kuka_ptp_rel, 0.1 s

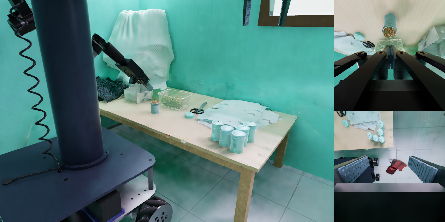R joints 14 -8 -114 94 102 16, 316 -492 444, 3 2 -100, 2 -100 -1, 84. L joints 65 76 -83 22 67 81, 422 83 144, 71 -5 -70, 3 100 -5, 0. Camera -319 -758 452, 67 65 -36, 70 -72 0

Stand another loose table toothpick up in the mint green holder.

L: PTP_REL {A1 -0.56, A2 0.05, A3 -0.09, A4 -0.95, A5 -0.01, A6 0.64}
L: GRIP(0.0)
